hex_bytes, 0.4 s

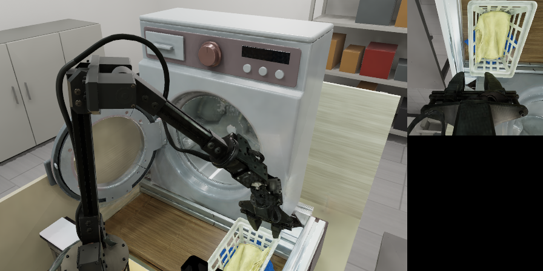R 119 451 444, 23 93 27, -84 6 53, 31. Camera 599, 0 50 87, 100 0 0

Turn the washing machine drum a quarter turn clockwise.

6C49F972AA2D5DD5FB596
